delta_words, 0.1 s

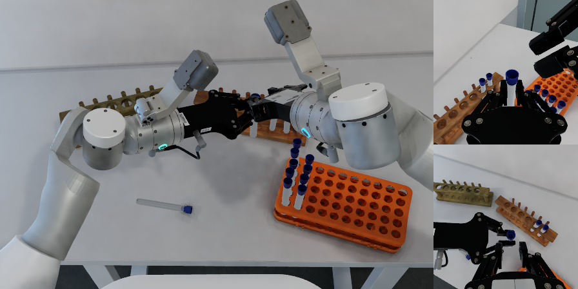R 56 596 487, -34 64 69, 90 0 44, 25. L 43 654 514, 87 25 42, 44 -1 -90, 12. Camera 878, -2 83 56, 100 3 0

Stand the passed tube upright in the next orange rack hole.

R down 4 away 5 tipaway 0 open 1 L left 1 tipaway 0 close 12
